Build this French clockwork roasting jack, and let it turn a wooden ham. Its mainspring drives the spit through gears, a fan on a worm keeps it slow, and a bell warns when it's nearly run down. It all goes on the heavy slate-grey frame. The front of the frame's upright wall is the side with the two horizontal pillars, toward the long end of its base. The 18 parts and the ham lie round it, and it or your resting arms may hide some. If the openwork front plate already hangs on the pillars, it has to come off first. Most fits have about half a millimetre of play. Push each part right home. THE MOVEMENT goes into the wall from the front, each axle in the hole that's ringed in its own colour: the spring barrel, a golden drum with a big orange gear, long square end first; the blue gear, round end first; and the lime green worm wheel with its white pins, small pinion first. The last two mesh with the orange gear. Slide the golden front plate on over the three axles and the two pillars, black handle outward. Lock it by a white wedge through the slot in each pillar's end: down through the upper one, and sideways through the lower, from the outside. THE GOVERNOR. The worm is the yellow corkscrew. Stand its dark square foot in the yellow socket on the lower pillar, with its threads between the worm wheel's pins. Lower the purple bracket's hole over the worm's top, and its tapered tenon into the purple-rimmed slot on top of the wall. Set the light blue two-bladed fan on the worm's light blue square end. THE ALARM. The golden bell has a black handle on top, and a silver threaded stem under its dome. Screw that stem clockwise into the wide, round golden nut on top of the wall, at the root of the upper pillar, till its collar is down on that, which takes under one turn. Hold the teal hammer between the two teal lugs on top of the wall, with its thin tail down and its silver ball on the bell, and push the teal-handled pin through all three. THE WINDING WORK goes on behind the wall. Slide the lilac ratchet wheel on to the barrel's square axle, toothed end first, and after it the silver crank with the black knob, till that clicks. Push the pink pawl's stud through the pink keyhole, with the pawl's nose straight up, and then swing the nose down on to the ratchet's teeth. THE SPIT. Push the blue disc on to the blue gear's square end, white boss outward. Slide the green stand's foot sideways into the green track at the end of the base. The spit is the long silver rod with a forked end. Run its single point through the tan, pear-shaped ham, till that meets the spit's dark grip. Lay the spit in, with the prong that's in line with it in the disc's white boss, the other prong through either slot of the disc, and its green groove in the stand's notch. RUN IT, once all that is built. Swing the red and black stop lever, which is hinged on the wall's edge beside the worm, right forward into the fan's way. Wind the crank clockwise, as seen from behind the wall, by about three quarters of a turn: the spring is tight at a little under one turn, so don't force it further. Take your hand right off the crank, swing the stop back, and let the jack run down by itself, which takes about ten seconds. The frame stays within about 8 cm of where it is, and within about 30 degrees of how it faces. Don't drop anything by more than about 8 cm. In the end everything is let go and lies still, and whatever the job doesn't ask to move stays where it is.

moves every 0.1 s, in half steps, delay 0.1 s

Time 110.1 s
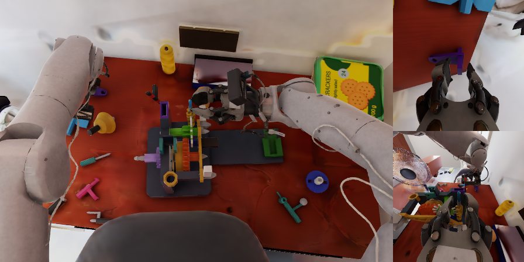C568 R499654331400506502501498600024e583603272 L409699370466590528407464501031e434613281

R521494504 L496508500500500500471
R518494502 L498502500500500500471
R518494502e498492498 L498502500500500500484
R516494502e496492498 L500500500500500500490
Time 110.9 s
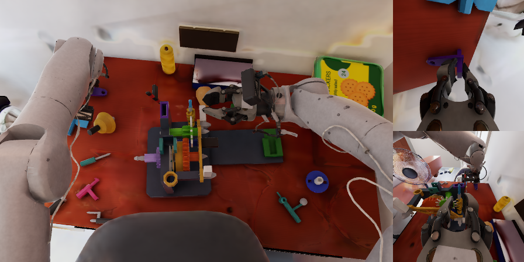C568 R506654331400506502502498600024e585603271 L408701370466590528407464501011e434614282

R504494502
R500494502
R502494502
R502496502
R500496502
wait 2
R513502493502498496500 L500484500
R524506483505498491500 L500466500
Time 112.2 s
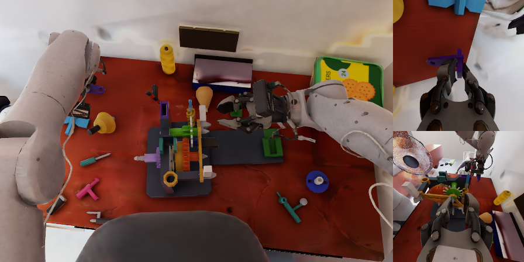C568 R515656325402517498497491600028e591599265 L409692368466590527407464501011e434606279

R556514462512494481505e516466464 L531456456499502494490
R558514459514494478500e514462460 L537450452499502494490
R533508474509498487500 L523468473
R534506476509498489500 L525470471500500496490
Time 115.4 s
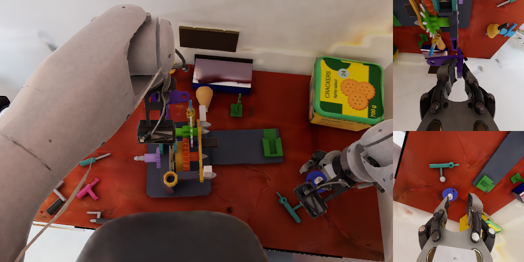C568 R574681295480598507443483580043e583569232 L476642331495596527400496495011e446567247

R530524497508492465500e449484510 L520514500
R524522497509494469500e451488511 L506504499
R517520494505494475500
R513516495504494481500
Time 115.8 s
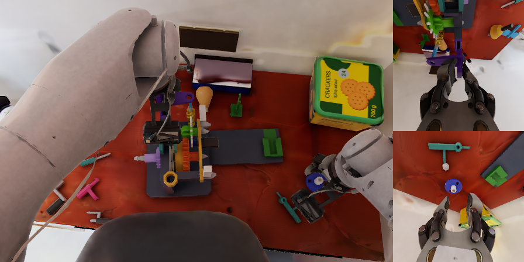C568 R580685295502599513437491577043e575566233 L478644331496596527400497495011e446567249

R512514497502496484500
R510512497502498486500
R508510497503496488500
R508510497503496490500
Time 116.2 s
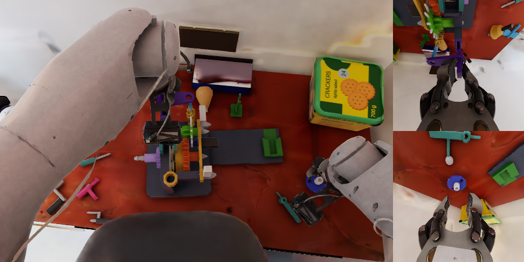C568 R583687295513598516435496575043e572566235 L478644331496596527400498495011e446567249

R504508498501498494500
R504508498499498494500
R506510499501496490500
R504508498501498492500
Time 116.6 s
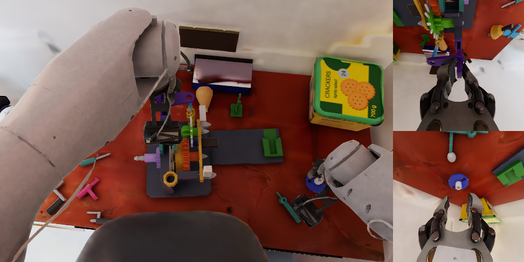C568 R584689295518597518433499575043e570566236 L478644331496596527400498496011e446567249

R498506496
hold
hold
hold
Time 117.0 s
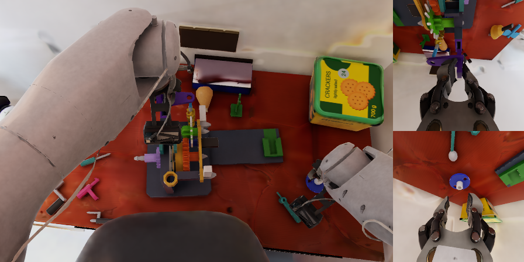C568 R585689295520596518433500574043e569566237 L479644331496596527400498496011e446567249

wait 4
L502502500500498502490
L504504500500496504490
L504506500
L502506500
L498510500
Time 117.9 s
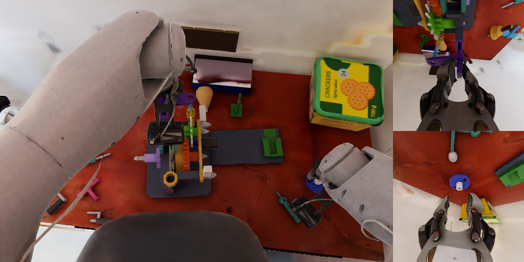C568 R584689295520596518433500574043e568566237 L479645331495596527400496494011e447568249

L498516500
L498522498
L498514498
L498510498
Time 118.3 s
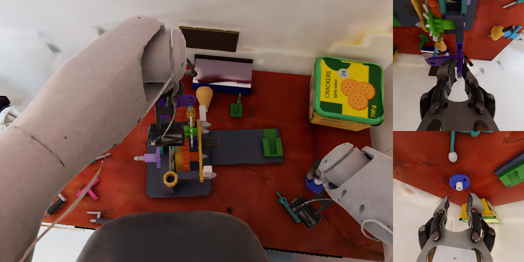C568 R584689295520596518433500574043e568566237 L479648331495596527400496494011e447568249

L500508498
L500510498
L498510498
L498514498e489502507
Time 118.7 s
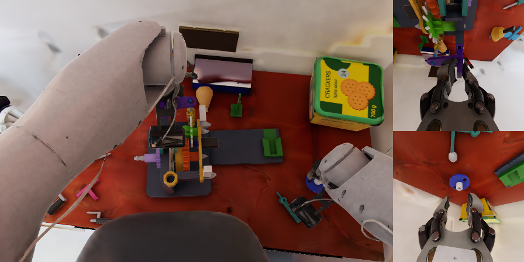C568 R584689295520596518433500574043e568566237 L479649331495596527400496494011e447568250

L498518498
L498522500
L498522500
L498520498
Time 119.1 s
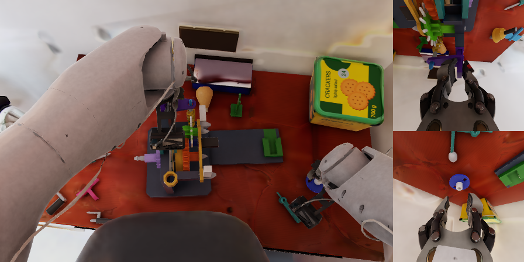C568 R584689295520596518433500574043e568566237 L479653331495596527400496494011e445569251

L500518498
L500516498
L500516498
L500514498
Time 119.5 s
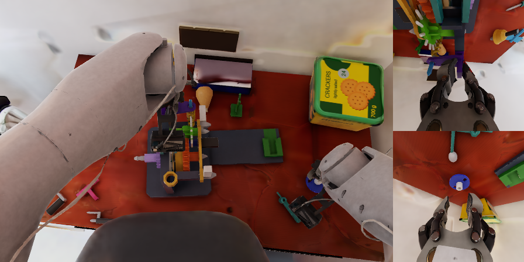C568 R584689295520596518433500574043e568566237 L479656331494596527400496494011e445570252

L500514498
L500510498
L500506498
L500506498
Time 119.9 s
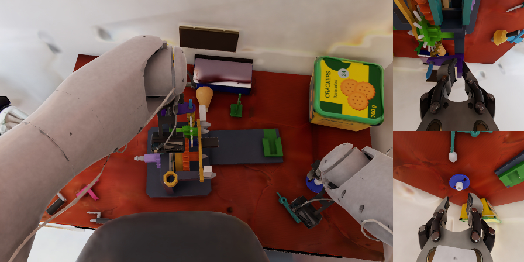C568 R584689295520596518433500574043e569566238 L479657331495596527400496494011e445570253

L500506498
L500506498
L500506498
L500506498
L500506498
L500506498
R502516504 L500504500
R503532506 L500500500
R505542506 L500500500500500500514
R505544508500502502500 L500500500500500500514
R504528504 L500500500500500500512
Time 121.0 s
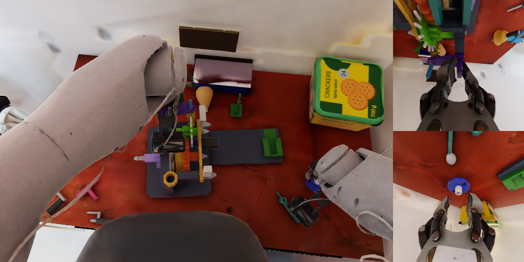C568 R585695296521596519433500574043e570569242 L479657331495596527400496494016e445570253

R504520500498502502493 L500488496
R506516503500500500493 L499476492
R506514503500500500495 L499474494
R504508502500500500463 L498478498
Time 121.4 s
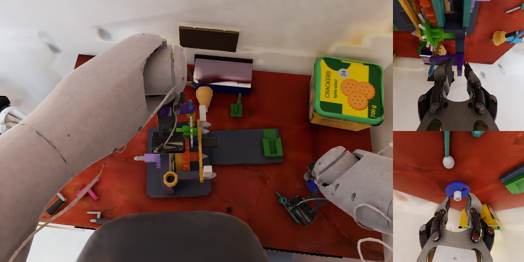C568 R585700297520596519433499574037e571571246 L479655330495596527400497494023e445569252

R504502502500500500463 L498482498
R502500500500502500476 L498482498
R502500500500502500483 L498484498
R502500500500500500483 L498484498
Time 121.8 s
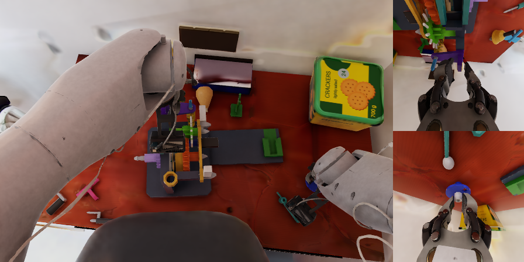C568 R586700297520596519433499574018e571571247 L480652329495596527400497494023e445568250

R502500500500500500483 L498484498
R502500500 L498484498
L498490500
L498494500
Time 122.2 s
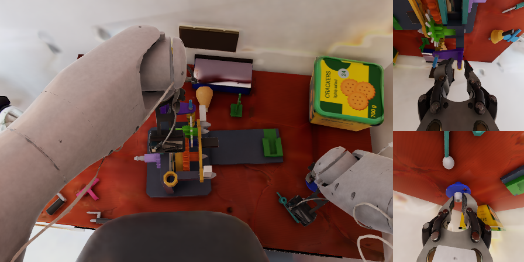C568 R586700297520596519433499574018e571571247 L480649329495596527400497494023e445568249

hold
hold
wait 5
R500482500 L493502491504496498500
R500462500 L486504481506492495500
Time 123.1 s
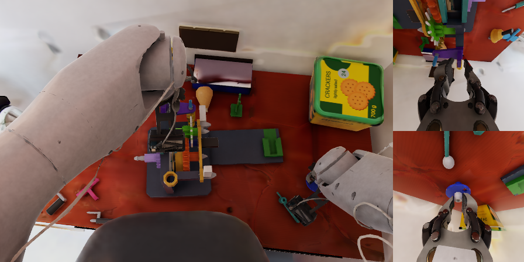C568 R586700297519596518433499575018e571571246 L479649329495596528400497493023e444567248

R485446514500498504490 L474506461509486489505
R468440524501496510490 L464506448515480486505
R473454525503496510490 L473504457509484491500
R465464528503494512490 L478504460507488491505
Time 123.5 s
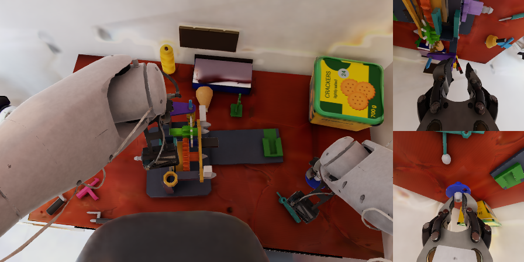C568 R582691298515597518433497574018e571568240 L474650321498594535402504482028e435562241

R449468532500492516490 L474506461511486489505
R438464541502492520490 L467506453511482489500e465482439
R459474531502496514490 L478504466507488493500e489486453
R459474527502496514490 L477504470507488493505
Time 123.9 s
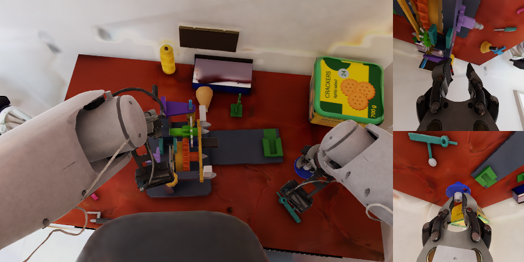C568 R573685304503598518431489571018e572567238 L469652313501591541404513473032e428560232

R447470530500494518490 L472510467507484491505
R440466537500492520490 L467512459507480489500
R461478526501494512490 L479508472503488494500
R461480526500496514490 L479512472501486494500
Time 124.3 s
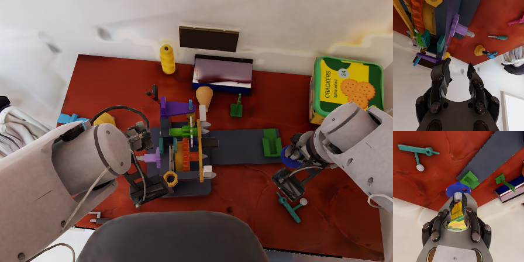C568 R564679309491598518430481569018e573568239 L465654307501589545409520464036e425558224

R447476530496496523490 L474518467501480492500
R445474534496496523490 L472520463501480494500
R443478534495498525490e501516530 L472526465499478494500
R438478537493498527490 L470534463495472492500
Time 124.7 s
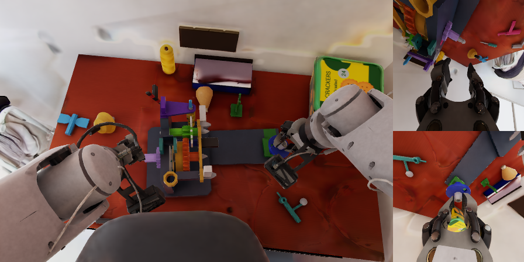C568 R554674315476596514432473568018e575570242 L460657300500589546415525453036e423558218

R457486529494498519490 L475528473493480495500
R459490527492502521490 L477532474490478497500
R449490530487504530490 L474544469485470496500
R445494534484504534490 L470556463481468496500
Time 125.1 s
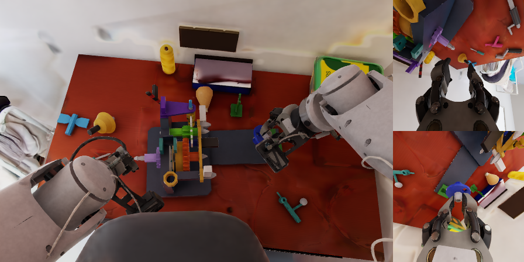C568 R545671321460591509438466570018e576574249 L456664293496591540426525437036e424557217

R449500534484506534490 L470560465479468496500e508502535
R457508527488506534490 L470560465479466496500e505504542
R462510520492504533490 L474560463479466494500
R467514514498504534490 L472558465479466494500
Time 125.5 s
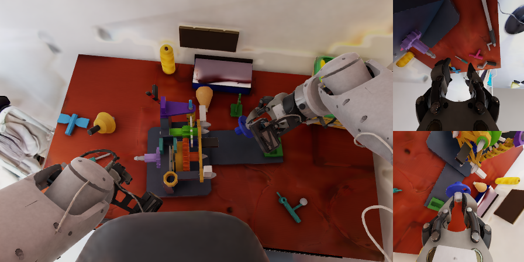C568 R535671326439579502449459576018e580582257 L452675286492596526444517419036e427558223

R471516511502502534490 L470560465479466496500
R478522502507500531490 L470560465479466496500
R482526498513500531490 L470560463477466496500
R487530489518500532490 L470558463477466494500e486520558
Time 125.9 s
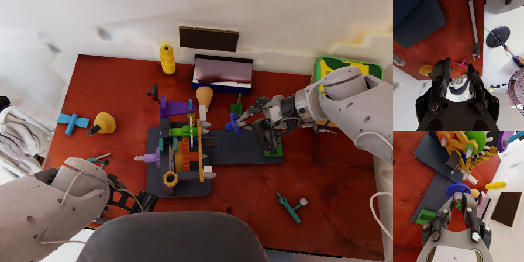C568 R530674329423563506461445574018e587590261 L447686278492599510465506406036e429560232

R492532485522500532490 L472558465479466494500e478524559
R496534482521500530490 L474556465479466494500
R494532485521500530490 L474552469481470496500
R495522489512500519490 L484532482488482499500
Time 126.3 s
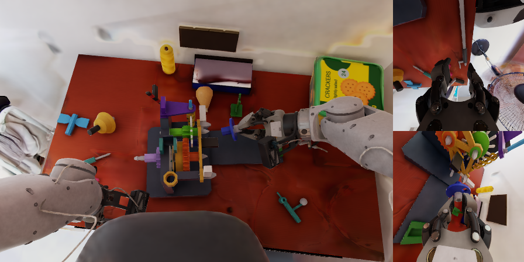C568 R529680327411543515474427563018e596599262 L443696271495600494488493401036e427564242

R496524486514500519490 L491520487492488499500
R493524489523500526490 L491516491494488499500
R496526486510500519490 L493512495496492498500
R497522490510500515490 L498506500
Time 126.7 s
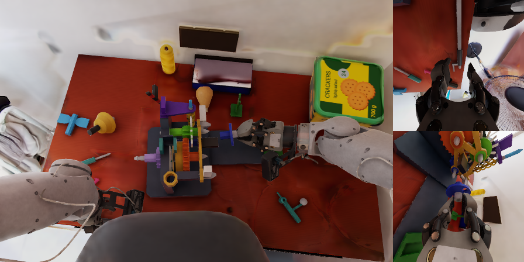C568 R529685324406528519486417553018e601609263 L441700268497599487496487401036e426566247

R495514494516500518490
R499522490514500517490
R499516494509500511490
R492508497505500508490
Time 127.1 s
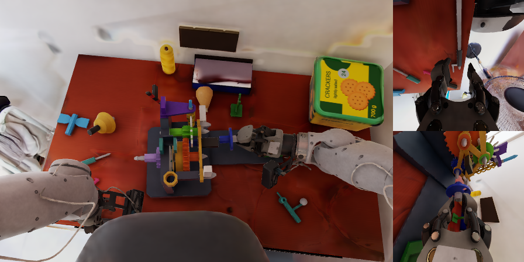C568 R529689323403516521495411545018e603616264 L441701268498599487497487401036e425567247

R488504499
R486502500502500504490
R484502500504500504490
R484502498504500504490
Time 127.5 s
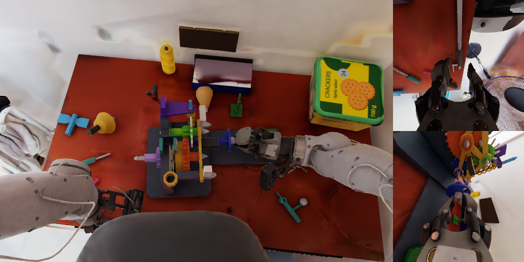C568 R527690322403512521498410543018e603619265 L441701268498599487497487401036e425567247

R488500499
R492500499
R494498501
R496498500
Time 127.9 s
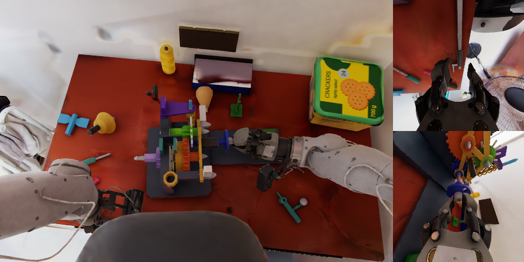C568 R526690322403511521499409542018e603620265 L441701268498599487497487401036e425567247

R496498500
R496498500
R496498500
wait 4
R500500498502500504490
R498502498505502506490
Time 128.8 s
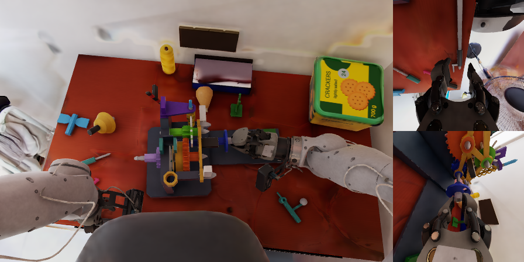C568 R525690322403510521500409541018e603620266 L441701268498599487497487401036e425567247

R498504498
hold
R494500501
R490500499
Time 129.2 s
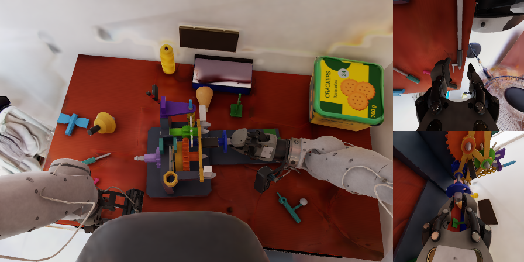C568 R524690322403508522501408540018e603621266 L441701268498599487497487401036e425567247

R488500497
R488498497
R486498500
R484498500
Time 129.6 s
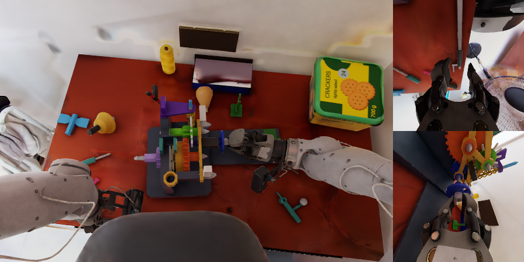C568 R522691321403508522502408540018e602621266 L441701268498599487497487401036e425567247

R484498500
R484500498
R484500500
R484500500
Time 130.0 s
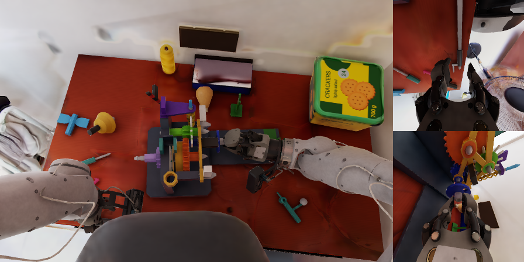C568 R519690321403508522502408540018e601621267 L441701268498599487497487401036e425567247

R484500498
R486500500
R492500499
R496500498
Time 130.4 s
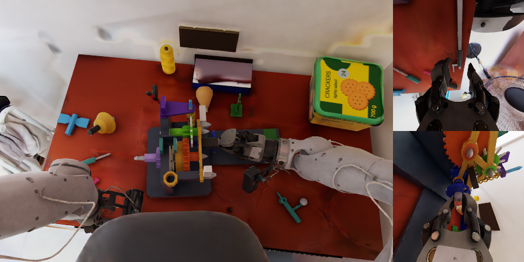C568 R517690321403508522502408540018e600621268 L441701268498599487497487401036e425567247

R496500500
R496500500
R496500498
R496500498
R496500500
R496500500
R498500498
R500500498
R500500500500500500514
R498500500500500500513
R508498497500500500511
R519498494
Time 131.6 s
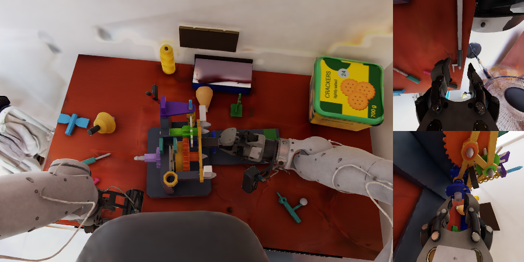C568 R517690321403508523502408540028e600621268 L441701268498599487497487401036e425567247

R540496496502500496500
R554496496501500492500
R544494513504500481500
R529496527505498471500
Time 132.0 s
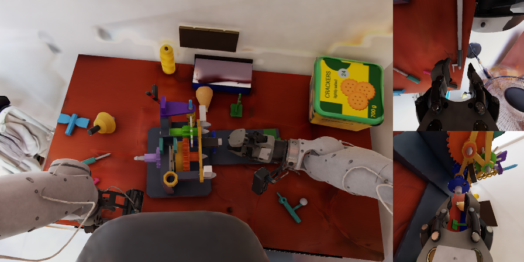C568 R524690321403512522497408540029e602618265 L441701268498599487497487401036e425567247

R516492536506496465500
R512492539508494461500
R510492539506490461500
R513492541504486463500
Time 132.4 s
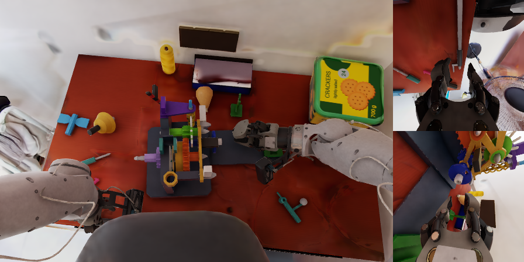C568 R527690327408535520474411537029e597608266 L441701268498599487497487401036e425567247

R513492541500482466500
R513492541498482466500
R511492543500480466500
R511494543500480466500
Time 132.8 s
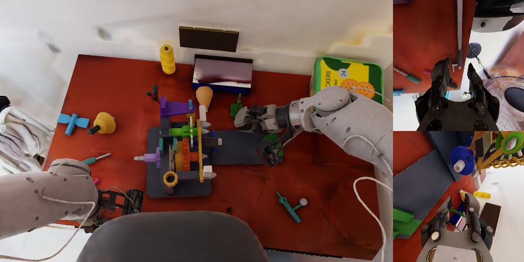C568 R530688335418557509449421533029e587603270 L441701268498599487497487401036e425567247

R511498543498482464500
R510500539498482464500
R508498537500482464500
R508500535502484464500
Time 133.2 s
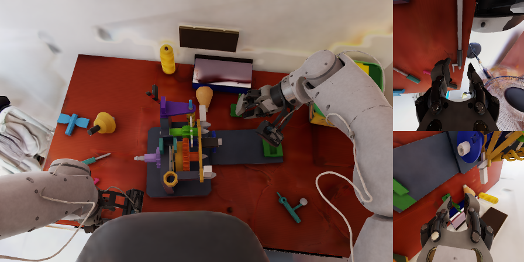C568 R532687343437577497425439525029e573604275 L441701268498599487497487401036e425567247

R503500532502486464500
R503502528502488464500
R501502526504490461500
R501502524506492461500
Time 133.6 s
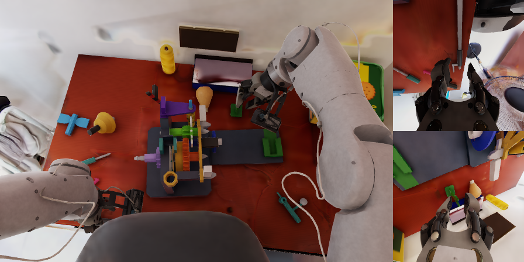C568 R533687349456590494411458518029e563606278 L441701268498599487497487401036e425567247

R498502514504494477500
R499502510502494480500
R505504511503496474500
R498502514505496475500
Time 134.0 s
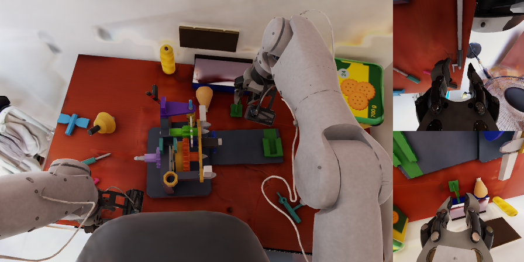C568 R533687352474597495404475514029e555608279 L441701268498599487497487401036e425567247

R497496510505494473500
R501492508506492467500
R497492508509492475500
R497496508510492485500
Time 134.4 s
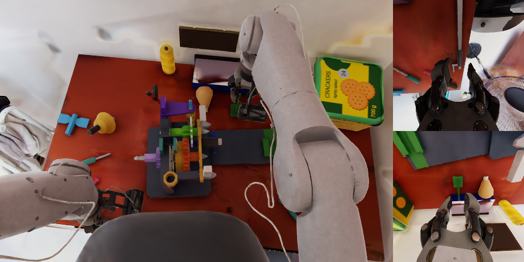C568 R533686354494600498401494509029e547609279 L441701268498599487497487401036e425567247

R502496504505496493500
hold
hold
hold
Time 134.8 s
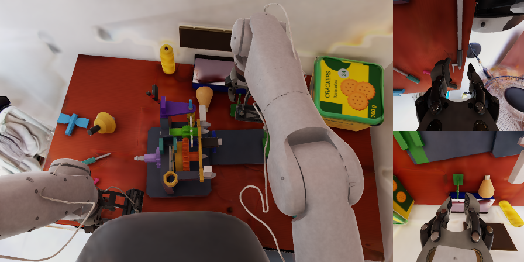C568 R533686354498600502400498507029e545607278 L441701268498599487497487401036e425567247

hold
R502512500
R502524500
R502546498
R500556498
R500548496
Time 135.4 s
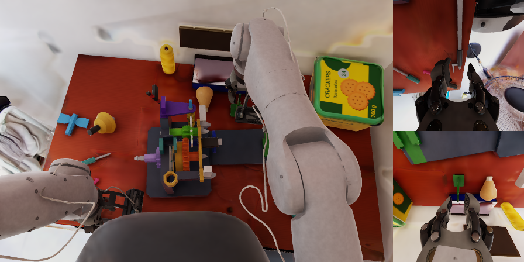C568 R533691355499600503400498506029e544609279 L441701268498599487497487401036e425567247

R500538498
R500532500
R500530498
R500526498
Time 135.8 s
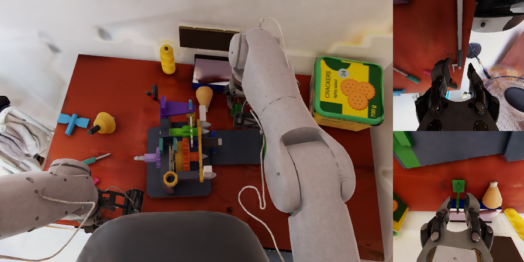C568 R533698355499600502400499506029e544612280 L441701268498599487497487401036e425567247

R500518498
R500516498500502500493
R500516500500502500493
R500520498498500500495e513514505
